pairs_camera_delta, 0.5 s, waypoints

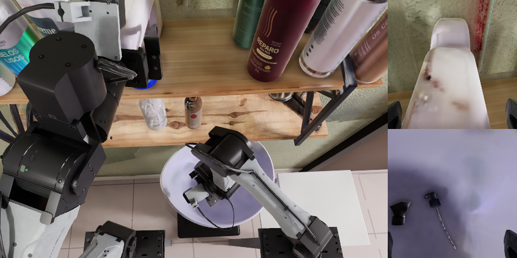R 25 222 1066, -37 22 90, -55 -83 -2, 97. L -109 -154 424, 10 -82 56, 99 9 -5, 92. Camera 783, 0 -38 -93

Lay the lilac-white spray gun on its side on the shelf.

R: position x=-17 y=-16 z=-11 rotation rx=+1.1 ry=-3.0 rz=+1.9 grip=+1 | L: position x=-1 y=-1 z=+13 rotation rx=-0.8 ry=-1.0 rz=+0.9 grip=-1
